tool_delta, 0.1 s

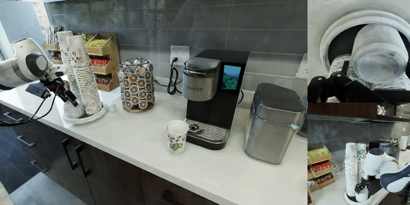R -441 388 738, 19 94 27, -83 1 55, 88. Camera 478, -1 47 88, 100 3 0

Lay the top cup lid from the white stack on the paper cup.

R493505507498498502500
